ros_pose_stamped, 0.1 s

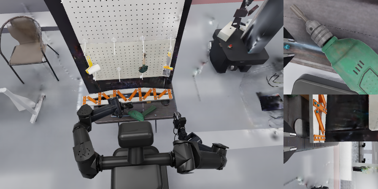R 417 -331 116, 96 3 -26, 3 -100 0, 19. L 463 138 37, 2 -6 -100, -97 -24 0, 19. Camera -129 -26 1452, 49 -2 -87, -5 -100 -1
right_pose: {position: {x: 0.4172, y: -0.3314, z: 0.1162}, orientation: {x: -0.795, y: -0.009, z: -0.606, w: 0.009}}
right_gripper: {position: 0.0188}
left_pose: {position: {x: 0.4625, y: 0.1376, z: 0.0373}, orientation: {x: 0.786, y: -0.618, z: 0.026, w: 0.021}}
left_gripper: {position: 0.0194}

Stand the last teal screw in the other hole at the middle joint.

right_pose: {position: {x: 0.4160, y: -0.3333, z: 0.1163}, orientation: {x: -0.795, y: -0.009, z: -0.607, w: 0.008}}
right_gripper: {position: 0.0196}
left_pose: {position: {x: 0.4626, y: 0.1383, z: 0.0353}, orientation: {x: 0.778, y: -0.629, z: 0.011, w: 0.010}}
left_gripper: {position: 0.0200}
